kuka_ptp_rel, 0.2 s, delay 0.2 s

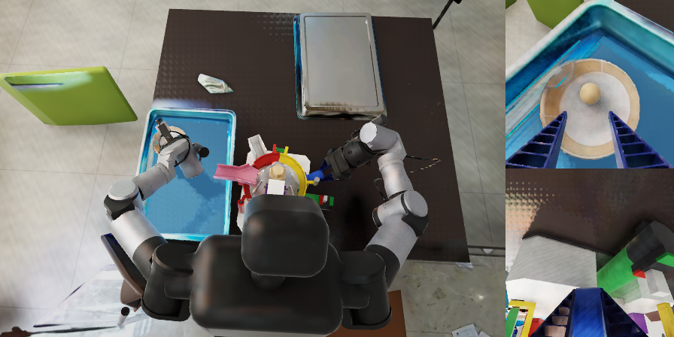R joints -55 -46 36 -52 -95 88 -15, 400 -202 103, -16 48 -86, -94 -35 -2, 28. L joints -53 54 -65 -79 23 66 -8, 530 384 73, 55 44 -71, 62 -78 -1, 49. Camera -47 22 1341, 35 2 -94, 4 -100 -1

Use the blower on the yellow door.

R: PTP_REL {A1 0.04, A2 -0.05, A3 0.08, A4 0.39, A5 -0.10, A6 0.19, A7 -0.31}
R: GRIP(21.6)
L: PTP_REL {A1 -0.08, A2 -1.00, A3 -0.07, A4 2.73, A5 -0.36, A6 -1.94, A7 0.25}
L: GRIP(54.8)
